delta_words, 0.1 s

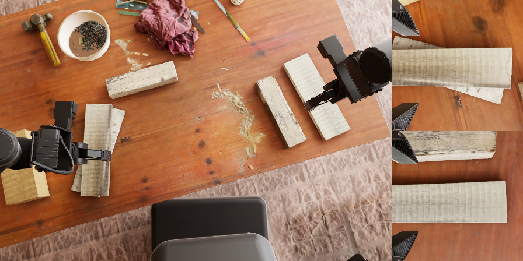R 350 881 242, 0 100 1, 91 0 41, 108. L -351 867 71, 0 100 0, 100 0 1, 108. Camera 945, -4 98 17, 100 4 0

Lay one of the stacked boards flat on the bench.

R right 5 down 1 away 1 tipnear 1 L right 0
